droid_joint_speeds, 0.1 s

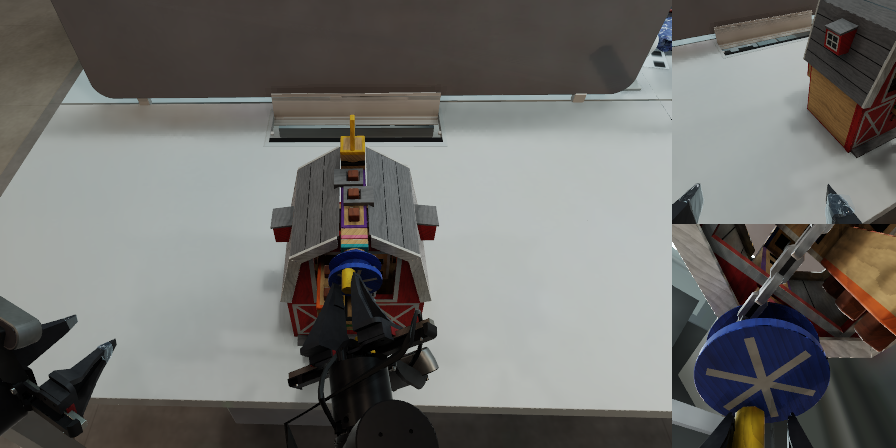R joints 69 94 44 62 62 131, 284 9 256, 99 12 9, -4 79 -61, 25. L joints 34 39 33 -28 58 31, 245 296 216, 84 -45 -30, -47 -88 0, 60. Camera -1 -1 701, 64 4 -77, 2 -100 -3

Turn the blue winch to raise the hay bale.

[0.03, -0.03, 0.07, -0.30, 0.05, -0.49, 0.73, 0.00, 0.00, 0.00, 0.00, 0.00, 0.00, 0.32]
